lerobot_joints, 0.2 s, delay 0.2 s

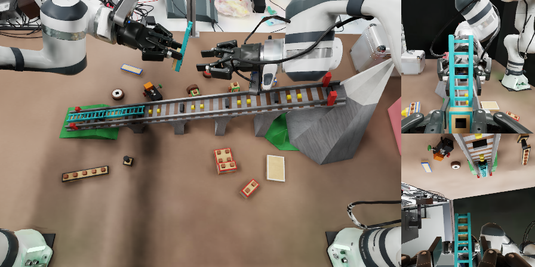R joints 22 9 14 -121 109 137 53, 499 -26 323, 18 94 -28, -97 21 9, 55. L joints 31 42 -70 -108 -52 134 110, 516 43 341, -22 -95 -22, -97 21 8, 32. Camera -1 -5 847, 45 -3 -89, 0 -100 3
{"right_j1.pos": 22.3, "right_j2.pos": 9.5, "right_j3.pos": 13.6, "right_j4.pos": -121.5, "right_j5.pos": 108.6, "right_j6.pos": 136.8, "right_j7.pos": 52.6, "right_grip.pos": 63, "left_j1.pos": 31.1, "left_j2.pos": 42.3, "left_j3.pos": -69.5, "left_j4.pos": -107.6, "left_j5.pos": -52.1, "left_j6.pos": 133.6, "left_j7.pos": 109.6, "left_grip.pos": 36}

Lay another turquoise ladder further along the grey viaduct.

{"right_j1.pos": 25.4, "right_j2.pos": 17.3, "right_j3.pos": 14.9, "right_j4.pos": -113.6, "right_j5.pos": 111.1, "right_j6.pos": 140.7, "right_j7.pos": 50.1, "right_grip.pos": 63, "left_j1.pos": 31.1, "left_j2.pos": 42.3, "left_j3.pos": -69.5, "left_j4.pos": -107.6, "left_j5.pos": -52.1, "left_j6.pos": 133.6, "left_j7.pos": 109.6, "left_grip.pos": 0}
